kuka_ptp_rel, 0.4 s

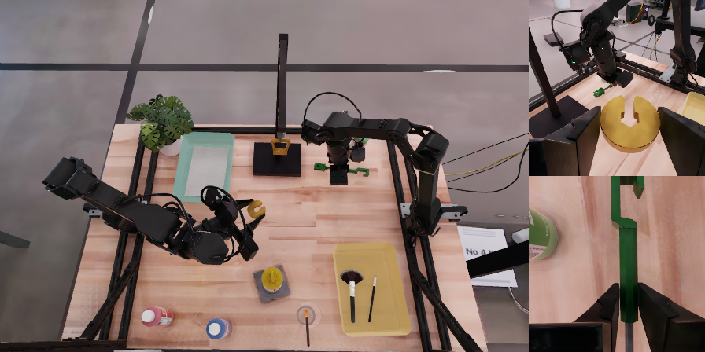R joints -35 114 77 -69 8 152, 188 -230 55, -4 -29 -96, -99 11 1, 13. L joints -24 89 73 -24 -56 -34, -44 46 299, 56 -75 -34, -80 -60 1, 44. Camera -296 12 1025, 43 2 -90, 1 -100 -1

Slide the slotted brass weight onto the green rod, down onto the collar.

R: GRIP(0.0)
L: PTP_REL {A1 0.26, A2 2.53, A3 17.70, A4 -3.63, A5 3.20, A6 11.31}
L: GRIP(30.7)
